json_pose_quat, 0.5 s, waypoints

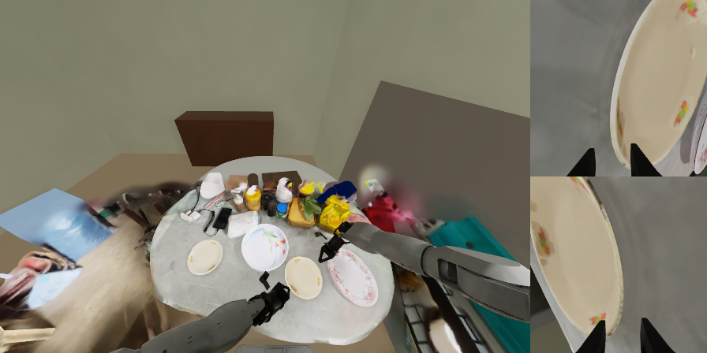R 470 -232 44, -43 60 -67, 38 -55 -74, 21. L 336 -38 46, 41 -59 -69, 40 -56 72, 21. Base. Camera 155 59 880, 77 1 -64, 1 -100 0
{"right": {"position": [0.470, -0.232, 0.044], "rotation": [0.386, -0.872, -0.275, 0.126], "gripper": 0.021}, "left": {"position": [0.336, -0.038, 0.046], "rotation": [0.375, 0.877, 0.277, 0.115], "gripper": 0.021}, "base": [0.000, 0.000, 0.000]}

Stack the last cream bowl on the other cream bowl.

{"right": {"position": [0.457, -0.210, 0.023], "rotation": [0.387, -0.872, -0.273, 0.125], "gripper": 0.022}, "left": {"position": [0.348, -0.058, 0.023], "gripper": 0.022}, "base": [0.000, 0.000, 0.001]}
